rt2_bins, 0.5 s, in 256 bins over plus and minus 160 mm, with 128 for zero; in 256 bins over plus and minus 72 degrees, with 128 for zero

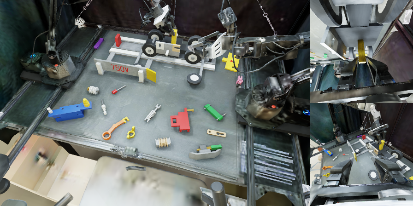R 57 -155 253, 37 87 -34, 89 -44 -15, 59. L 281 -36 141, -1 -57 -82, 100 0 -1, 22. Camera -563 -161 708, 57 15 -81, 25 -97 -1

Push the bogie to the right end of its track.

0 128 128 128 128 128 128 0 127 103 129 128 128 128 188
